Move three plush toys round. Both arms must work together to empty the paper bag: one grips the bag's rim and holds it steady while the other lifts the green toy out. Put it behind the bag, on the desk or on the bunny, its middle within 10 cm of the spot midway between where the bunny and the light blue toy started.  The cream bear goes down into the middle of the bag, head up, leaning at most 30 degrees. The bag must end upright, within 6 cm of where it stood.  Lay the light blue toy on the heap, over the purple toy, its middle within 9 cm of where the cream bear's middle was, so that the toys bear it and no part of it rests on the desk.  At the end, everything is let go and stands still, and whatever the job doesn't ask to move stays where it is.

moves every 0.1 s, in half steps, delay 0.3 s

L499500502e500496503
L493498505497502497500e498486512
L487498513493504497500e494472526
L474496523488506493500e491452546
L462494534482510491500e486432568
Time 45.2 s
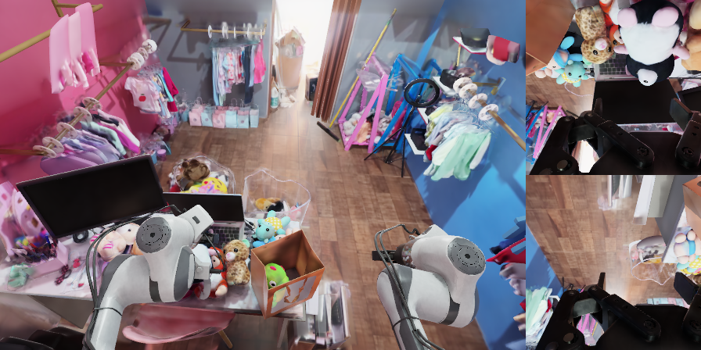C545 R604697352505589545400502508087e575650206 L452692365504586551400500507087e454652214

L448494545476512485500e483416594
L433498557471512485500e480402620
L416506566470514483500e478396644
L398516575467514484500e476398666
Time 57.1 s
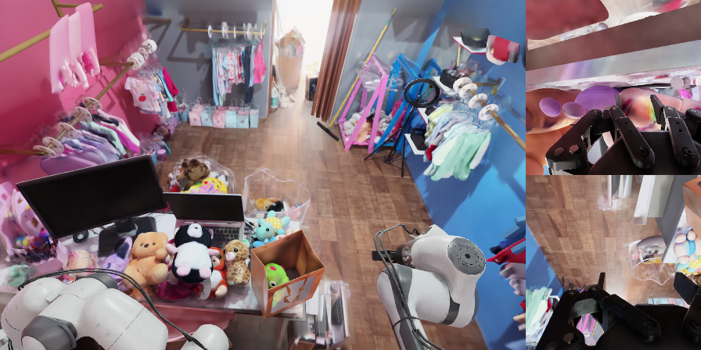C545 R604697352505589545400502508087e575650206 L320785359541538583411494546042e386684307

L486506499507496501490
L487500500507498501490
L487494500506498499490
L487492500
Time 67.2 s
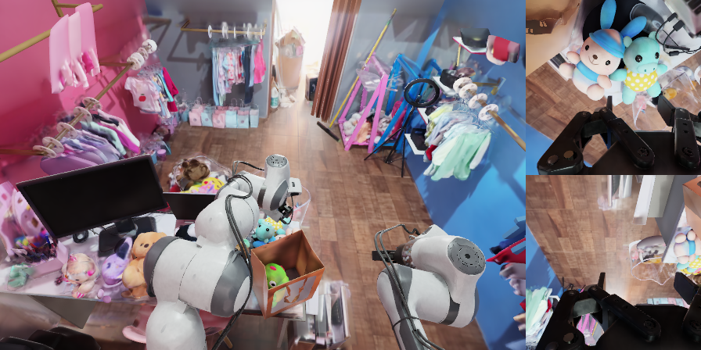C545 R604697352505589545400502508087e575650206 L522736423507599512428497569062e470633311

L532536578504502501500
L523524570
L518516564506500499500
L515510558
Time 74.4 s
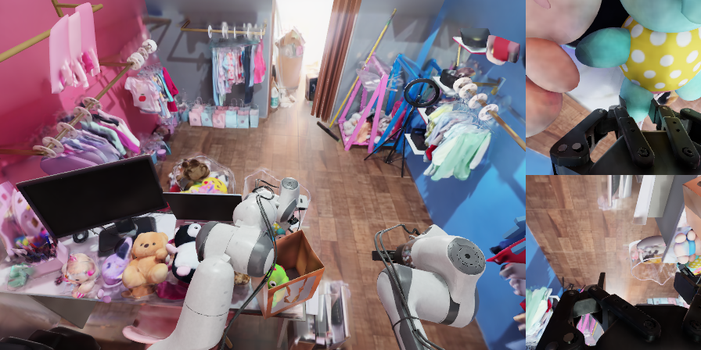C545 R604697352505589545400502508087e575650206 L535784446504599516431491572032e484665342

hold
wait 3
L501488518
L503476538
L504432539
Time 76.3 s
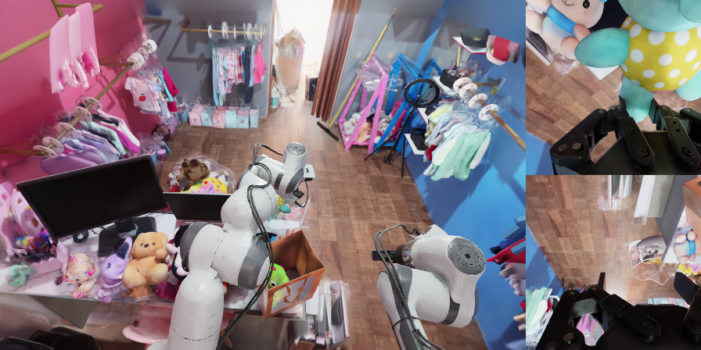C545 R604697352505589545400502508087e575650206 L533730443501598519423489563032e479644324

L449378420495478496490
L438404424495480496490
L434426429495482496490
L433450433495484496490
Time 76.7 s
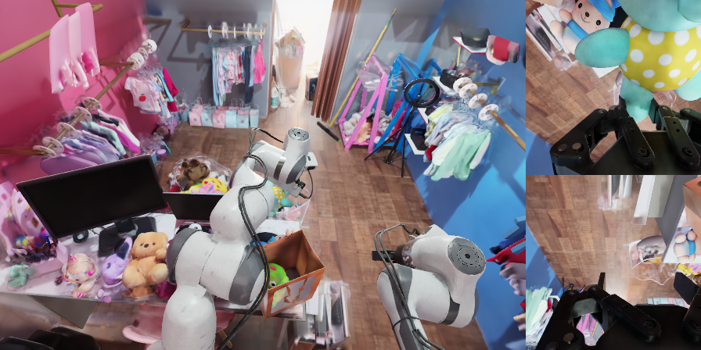C545 R604697352505589545400502508087e575650206 L528711436499598520417488555032e476637315

L432466437494486495490
L434474442494488495490
L432480445497490495490
L428484446497490495490
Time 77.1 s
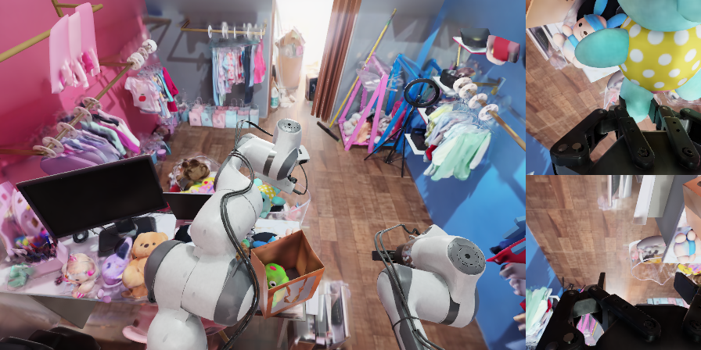C545 R604697352505589545400502508087e575650206 L516699427497598520412488546032e470630304

L428486449497490495490
L427488451497490495490
L427488454499490494490
L430490456499490494490
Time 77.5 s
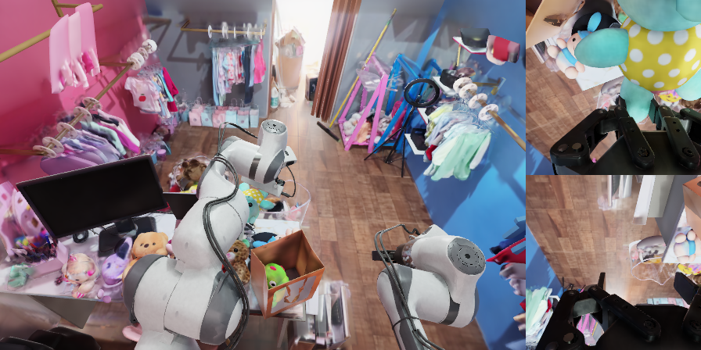C545 R604697352505589545400502508087e575650206 L503696420495598518409488540032e465627295

L427490459501492496490
L426490464501492496490
L427490466503492497490
L423490471503494497490
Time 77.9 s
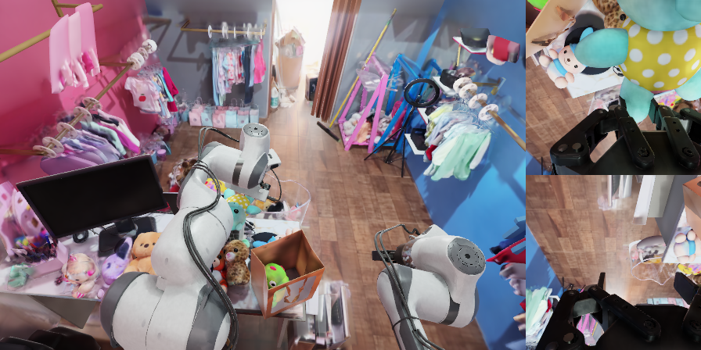C545 R604697352505589545400502508087e575650206 L489696412494599516406489533032e460625285

L419490476504494498490
L420490481504494498490
L417492485506496499490
L416492489506496499490
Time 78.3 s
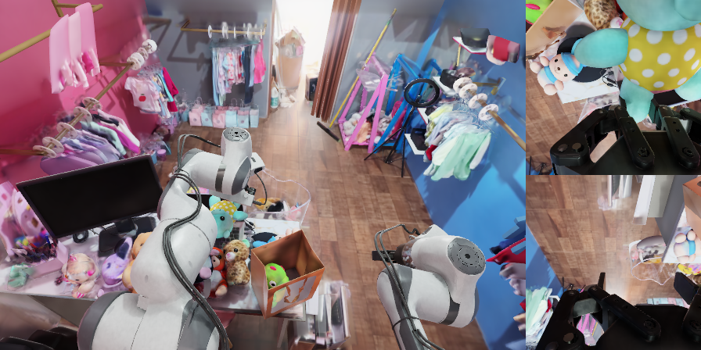C545 R604697352505589545400502508087e575650206 L476696406494599515404491526032e456624278

L417494492506496499490
L416494496504496501490
L413496499504496501490
L416496502504496501490
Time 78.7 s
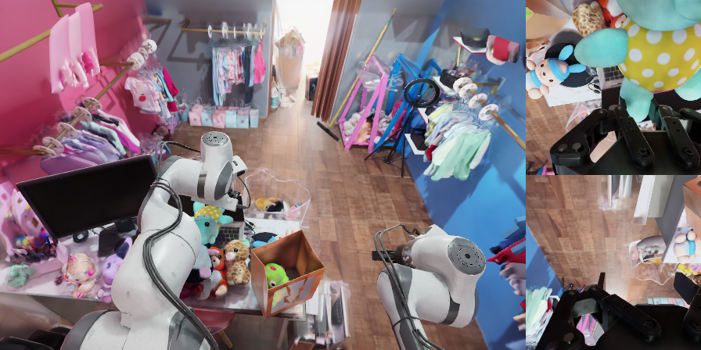C545 R604697352505589545400502508087e575650206 L463697402494599515403491520032e454624273

L414498505504496501490
L411500508504496501490
L412500511504496501490
L411500515506496502490
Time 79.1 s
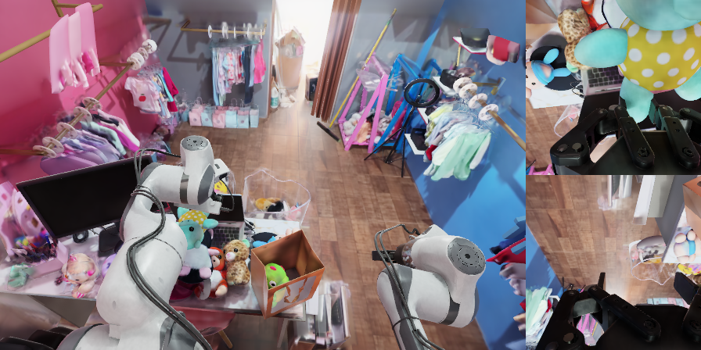C545 R604697352505589545400502508087e575650206 L450699399493599514401491514032e452624270

L409502517506496502490
L411502521506496502490
L409506524504496501490
L406508527503494503490
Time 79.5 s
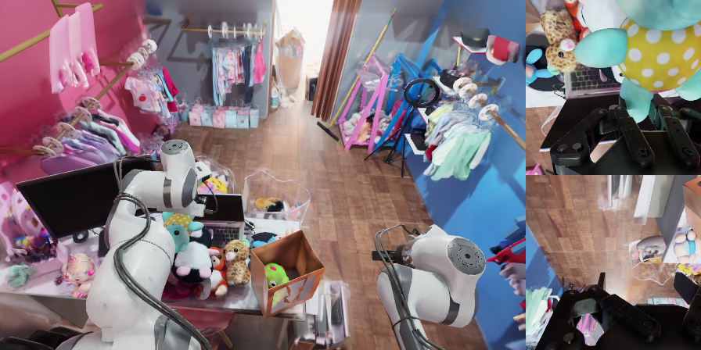C545 R604697352505589545400502508087e575650206 L434702398492599514401491508032e450624269

L407510533503494503490
L404512536502494504490
L402512539502496504490
L403508540502496504490
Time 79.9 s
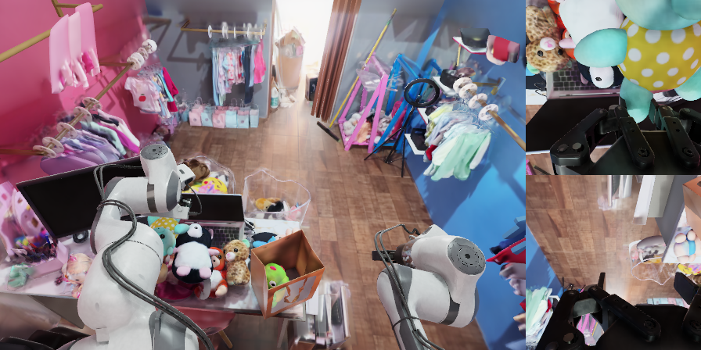C545 R604697352505589545400502508087e575650206 L422704397492599515400492502032e450624270

L401506543502494504490
L398504546502494504490
L400502548502494501490
L399504549502494501490
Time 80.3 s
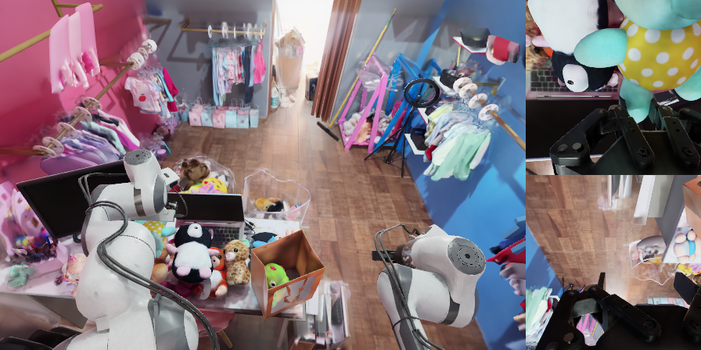C545 R604697352505589545400502508087e575650206 L407710396490599514400491496032e449624274

L397504551502494501490
L397506551503494503490
L397506551503494503490
L394506551502494504490
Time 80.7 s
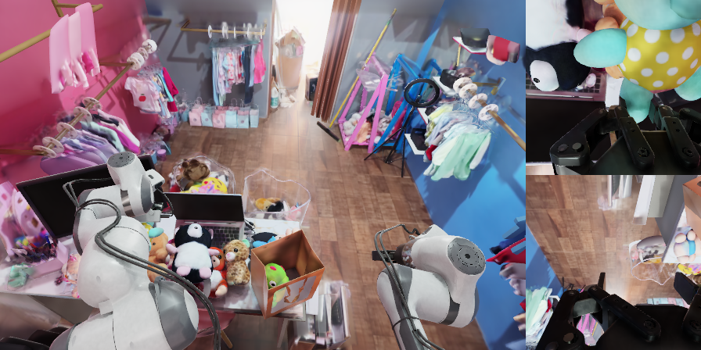C545 R604697352505589545400502508087e575650206 L395713397490599514401491491031e448625280

L396506549502494504490
L396506549502496504490
L403504550502496504490
L411502549
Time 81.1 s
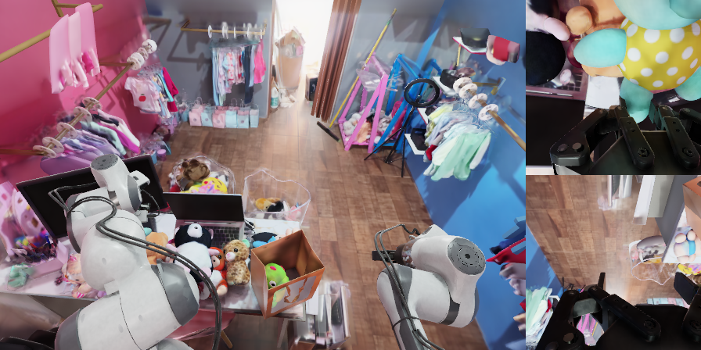C545 R604697352505589545400502508087e575650206 L382716398489599513402492484031e447626288

L424500549502500504490
L438496548502502504490
L449494547502502504490
L455490546
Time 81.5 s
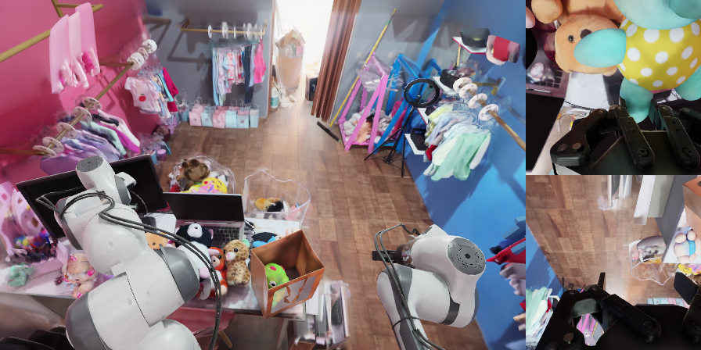C545 R604697352505589545400502508087e575650206 L370719399489599513403492479031e446627296

L459490544502504504490
L462488541
L464490541500504503490
L466490539
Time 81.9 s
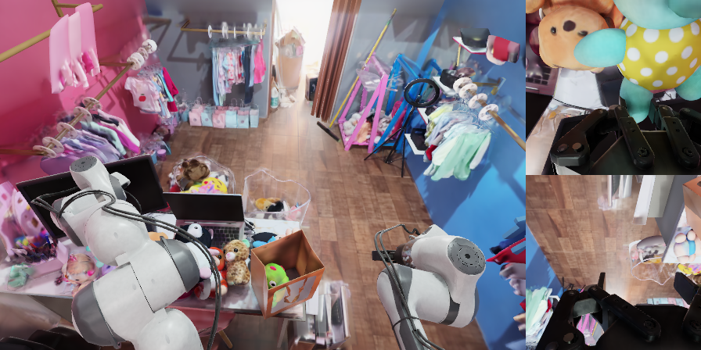C545 R604697352505589545400502508087e575650206 L364721400488599512403491477031e445629301

L467490538
L473490537
L481488536502506501490
L487486536502506501490
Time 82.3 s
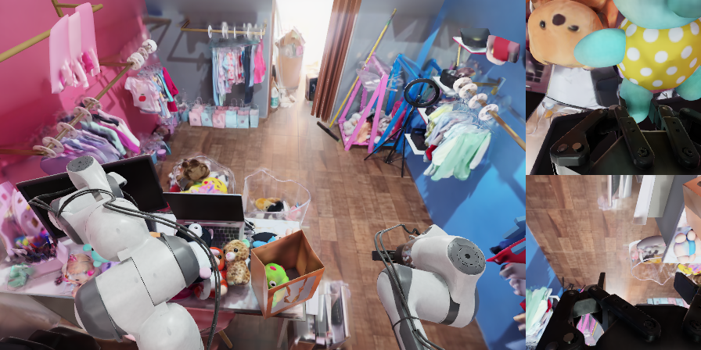C545 R604697352505589545400502508087e575650206 L360722401487598512404491475031e445630303

L489484535502506501490
L489484535502506501490
L489484535502506501490
L490486531500506503490
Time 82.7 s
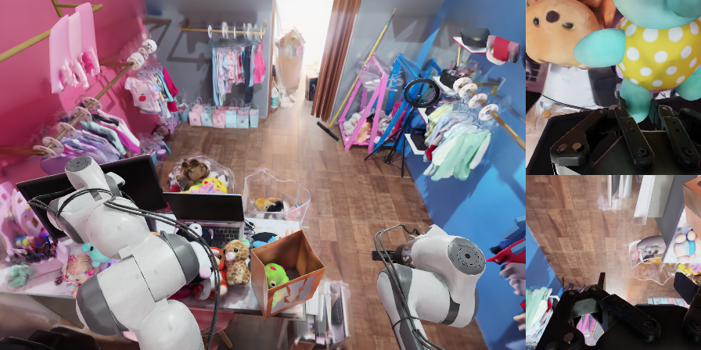C545 R604697352505589545400502508087e575650206 L359722401487598512404491475031e444631305

L491486524
L493486515
L497488507
L499492502
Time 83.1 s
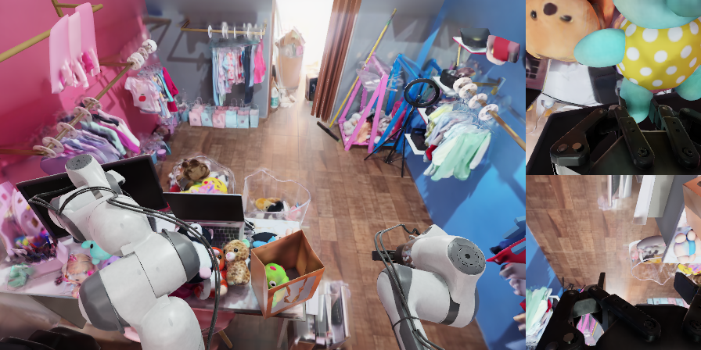C545 R604697352505589545400502508087e575650206 L358722404487598513403490476031e444631307

L500496497
L503500497
L505502497
L505502497
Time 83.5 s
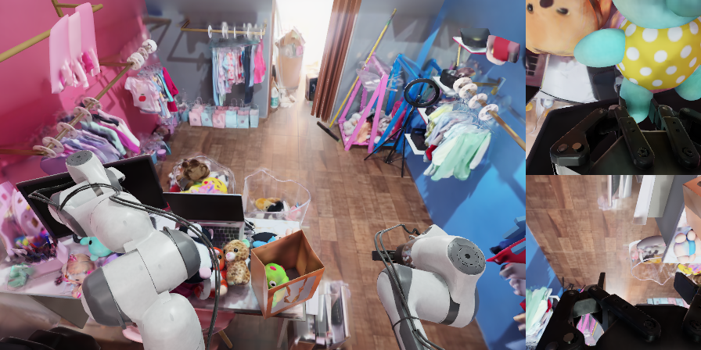C545 R604697352505589545400502508087e575650206 L357720406486598513403489478031e444632309

L505502497
L505502497
L505502497
L505502497
L505502497
L504500498
L504498498
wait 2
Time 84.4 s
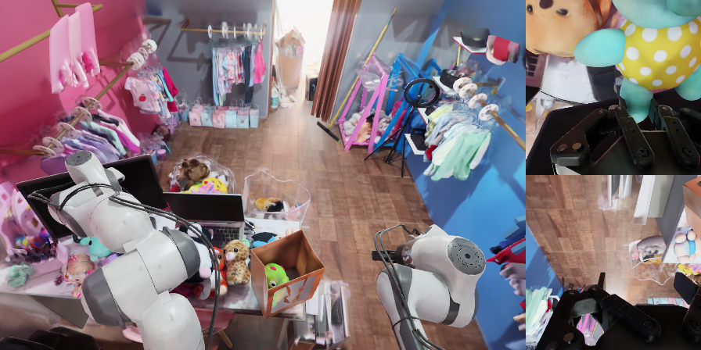C545 R604697352505589545400502508087e575650206 L357721405486598512403489478031e444632308

hold
hold
hold
hold
hold
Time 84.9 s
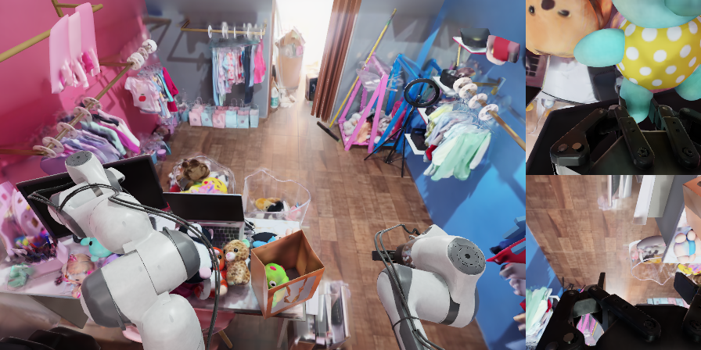C545 R604697352505589545400502508087e575650206 L358720405487598513403490478031e444632308

hold
L492530504498500499490
L486560504
L484568507498502499490
L476586511496502499490
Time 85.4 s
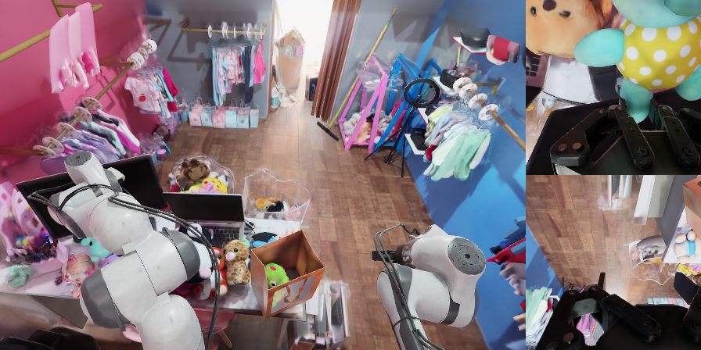C545 R604697352505589545400502508087e575650206 L358720405487598513403490478031e444632308

L470594515
L469592516494504501490
L469598519496504502490
L472600521
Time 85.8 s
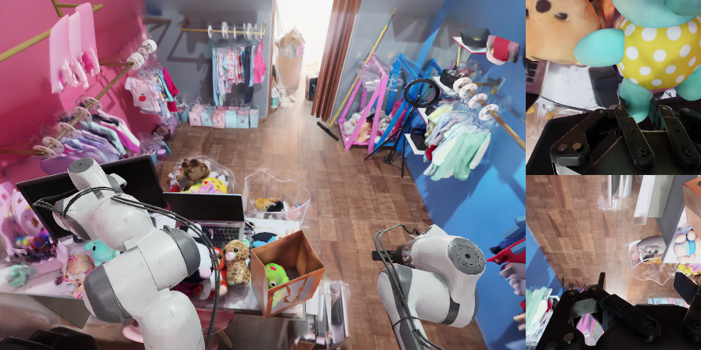C545 R604697352505589545400502508087e575650206 L358730404489599511403492478031e443634312

L475594524497504500490
L481586523
L484574523
L485560524
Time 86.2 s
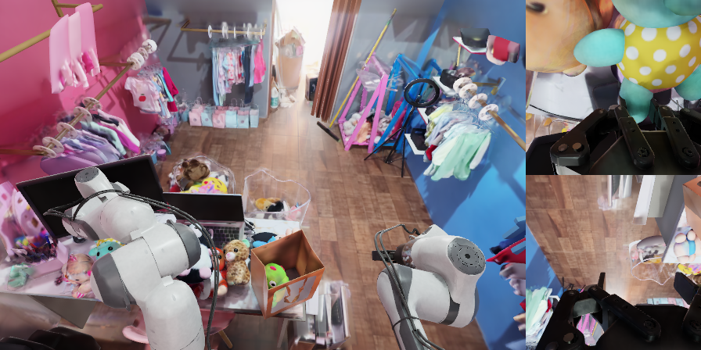C545 R604697352505589545400502508087e575650206 L356744406490599509403492479031e442638319

L487548523
L488540521
L486534520
L486530517
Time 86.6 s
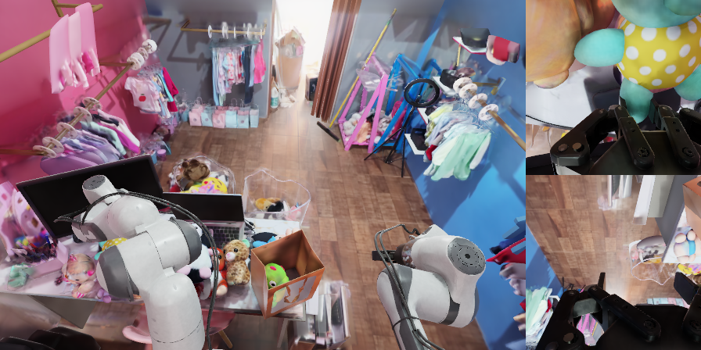C545 R604697352505589545400502508087e575650206 L357754407490599509402492479031e441642324

L483528515
L484528513
L484528513
L486526511
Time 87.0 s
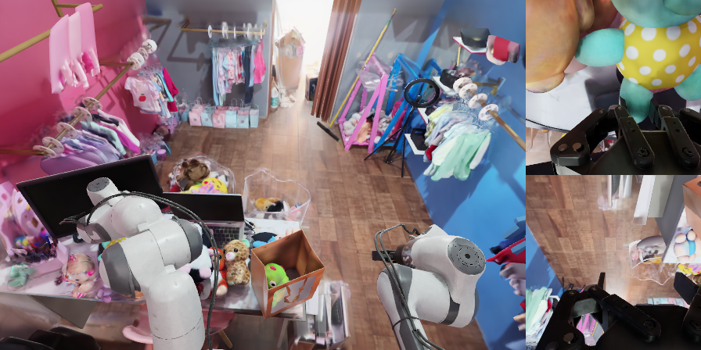C545 R604697352505589545400502508087e575650206 L357757408490599508402492479031e441643325

L484520510
L484516510
L482512509
L484510510
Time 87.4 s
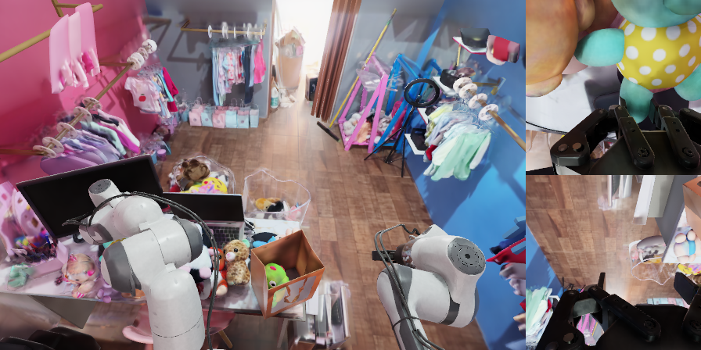C545 R604697352505589545400502508087e575650206 L358759408490599508402492479031e441644327

L484510510
L485510509
L488508508
L492504507
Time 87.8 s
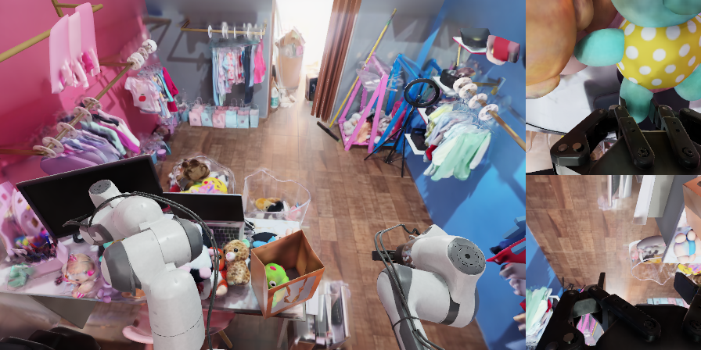C545 R604697352505589545400502508087e575650206 L357760409490599509402492480031e440645327

L495500506
L500498503
L502500501
hold
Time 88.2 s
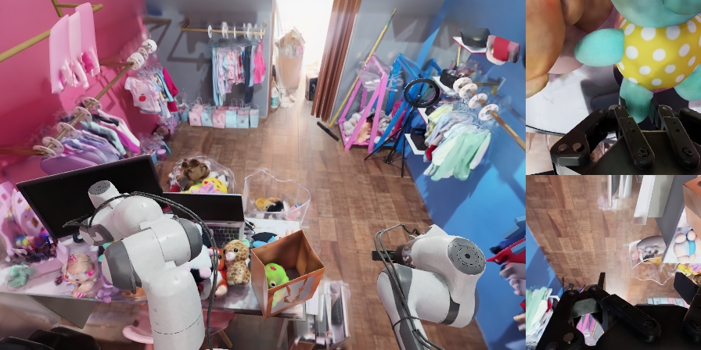C545 R604697352505589545400502508087e575650206 L355761410489599509402491480031e440646328

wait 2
L503500497
L503500497
L503500497
L503500497
L503500497
R500500500500500500460 L503500497500500500531
R500500500500500500460 L503500497500500500531
R500500500500500500460 L503500497500500500531
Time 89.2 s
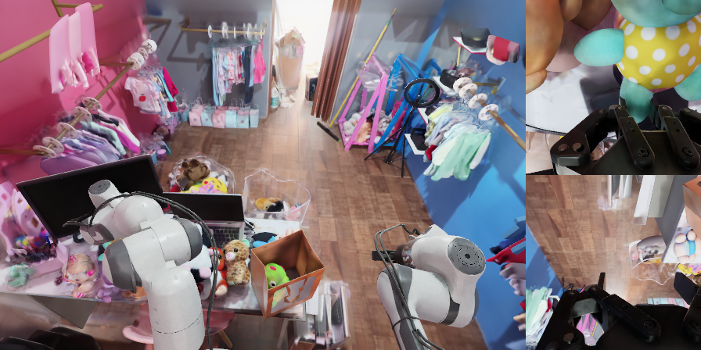C545 R604697352505589545400502508087e575650206 L355761410489599509402491480031e440646329

R500500500500500500460 L503500497500500500525
R500500500500500500466 L503500497500500500516
R500500500500500500475 L503500497500500500506
R500500500500500500484 L503500497
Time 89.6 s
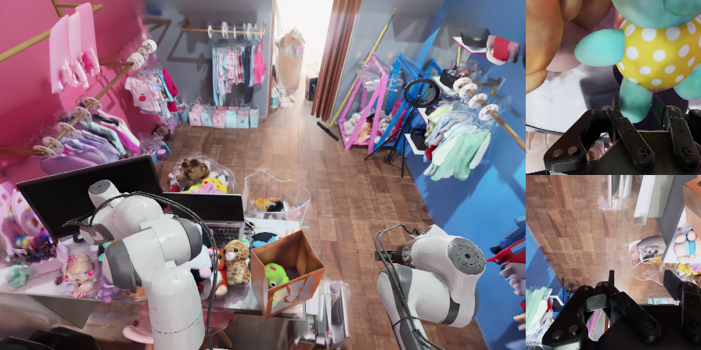C545 R604697352505589545400502508061e575650206 L355761410489599509402491480051e440646329

R500500500500500500493 L503500497
hold
hold
hold
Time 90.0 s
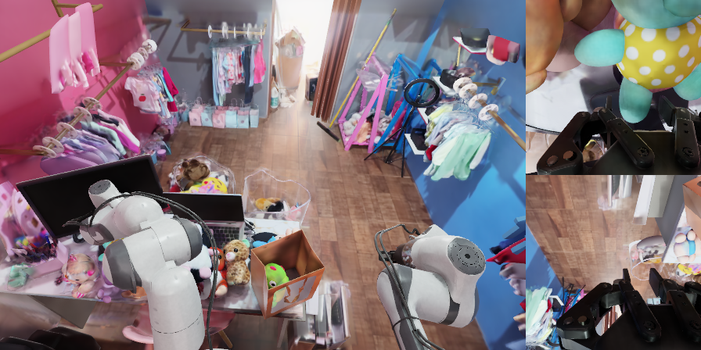C545 R604697352505589545400502508031e575650206 L355761410489599509402491480062e440646328

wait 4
L504470498
L507446495
L509420489
L514404480
L514396473
L514422473496496499500
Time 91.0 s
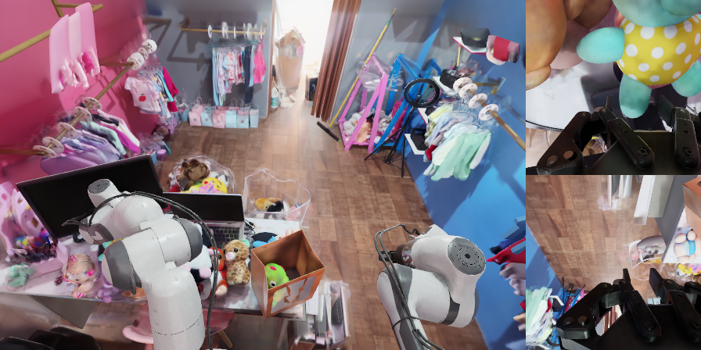C545 R604697352505589545400502508031e575650206 L356756411489599511402491480062e441644326

L515424471496496499500
L514426470494496501500
L514416467493496499500
L511430473494494501500
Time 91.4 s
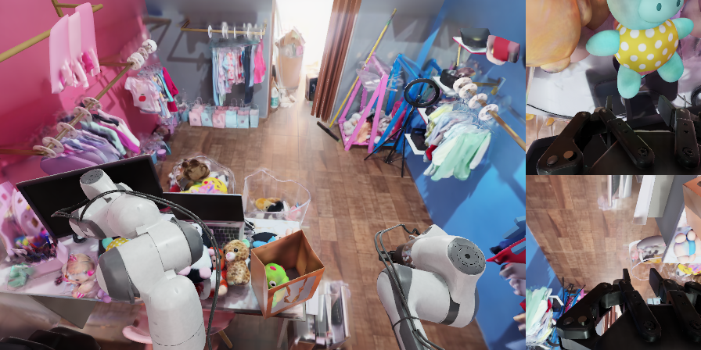C545 R604697352505589545400502508031e575650206 L357744409490599512402492482062e442639321

L515424471494496501500
L517420470494498501500
L522412466493498502500
L518428471494498501500
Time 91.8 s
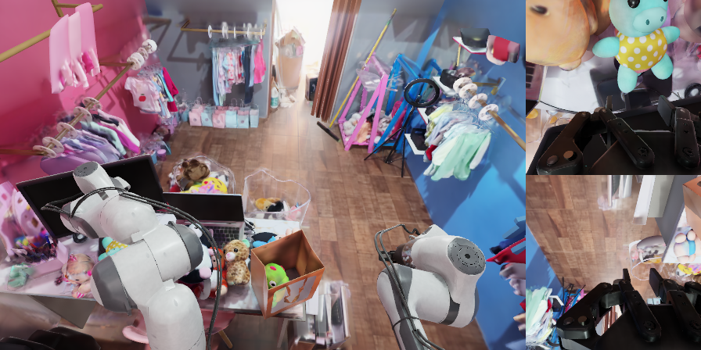C545 R604697352505589545400502508031e575650206 L359733406490599511402492482062e444635314

L528430469495502503500
L539432465493508505500
L547434461492510504500
L565440458492516504500
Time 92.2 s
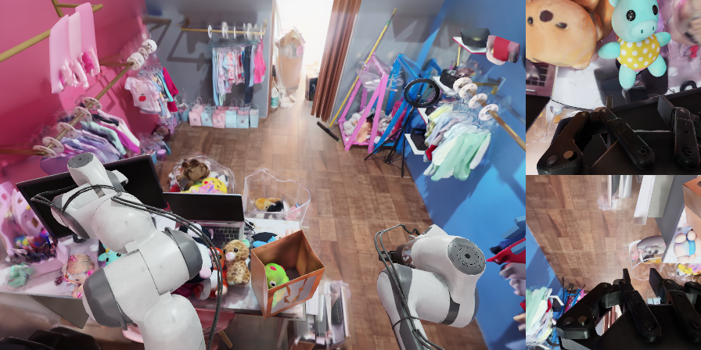C545 R604697352505589545400502508031e575650206 L362720403490599511402492485062e445631306

L575450455491520505500
L579458453492524507500
L586470454492526507500
L591476455492528507500
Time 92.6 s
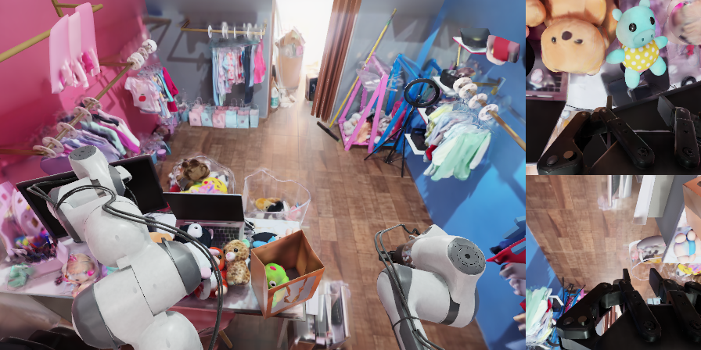C545 R604697352505589545400502508031e575650206 L370712399489599509401489495062e446628296

L591480455492530507500
L591482455492530507500
L589482454494532508500
L583482454492532509500
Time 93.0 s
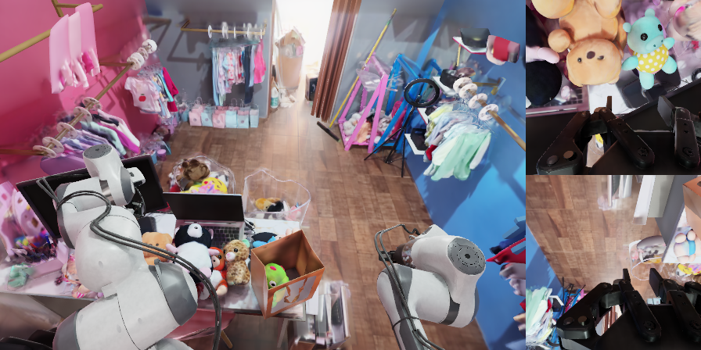C545 R604697352505589545400502508031e575650206 L382708395488599508401487510062e447625285

L582482453492532509500
L581482455492534509500
L576482456492534509500
R494502501500492500500 L578482458492534509500
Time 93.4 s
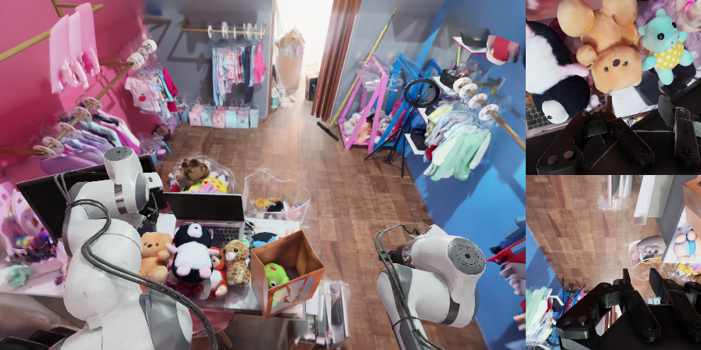C545 R604697352505589545400502508031e575650206 L397707390487599507405485528062e447625273

R489502501500486500500 L577482459492534509500
R483502502500480500500 L576484461492532509500
R470506502500466503500 L574484462492532509500
R458506502500456503500 L572486465491532511500
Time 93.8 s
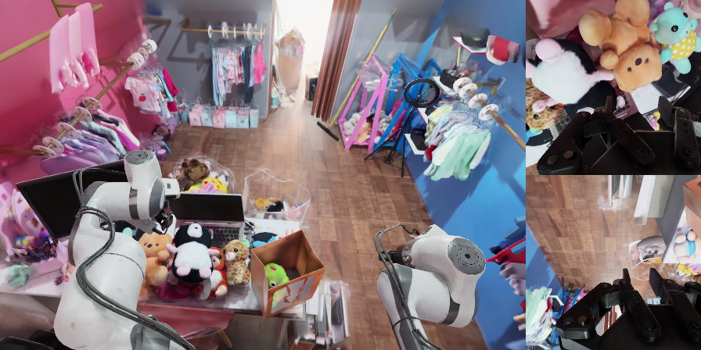C545 R604697352505589545400502506031e575650206 L411705385485599507412484546062e446626264

R450508501499448504500 L573486467491534511500
R444510499499444504500 L572486468491534511500
R444508499499442504500 L572486471491534511500
R444506499498440506500 L571488473494534511500
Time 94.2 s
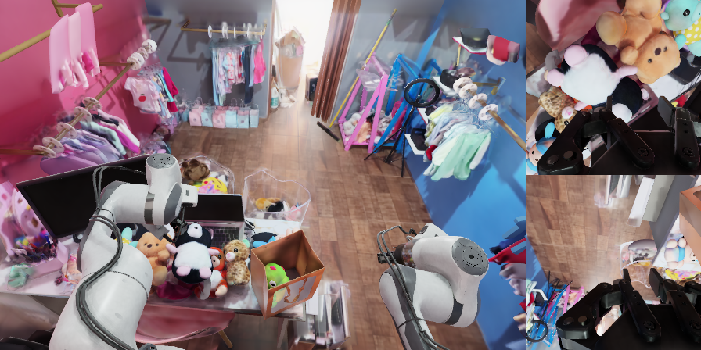C545 R600698353498589546401504488031e581650205 L427704380483598506424483563062e445627256

R444504499498440506500 L573488474494532511500
R444502499498440506500 L571488475494532511500
R445504502498440506500 L573488477491532511500
R445504502496440505500 L573488480491534511500
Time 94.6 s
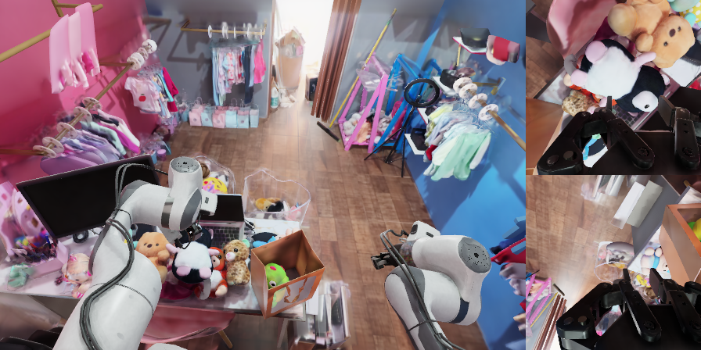C545 R594700353486589543407503464031e590651206 L439703376482598506437483576062e444628252

R446504503496440505500 L576490482492534509500
R448504504496442505500 L578492483492534509500
R448504504496442505500 L581492483491532508500
R449504503496442505500 L581492483491532508500
